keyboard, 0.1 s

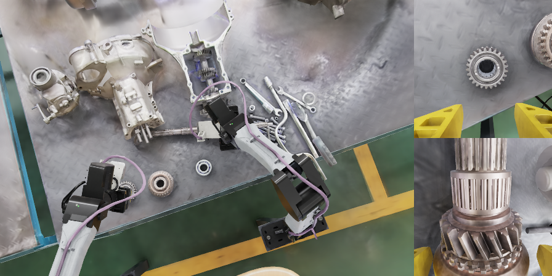R 67 1143 279, -2 96 28, -11 -28 95, 85. L -264 1051 60, 3 98 21, 99 0 -15, 42. Camera 1187, 0 98 21, 100 0 0

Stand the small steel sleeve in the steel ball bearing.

R> a1 L> x1
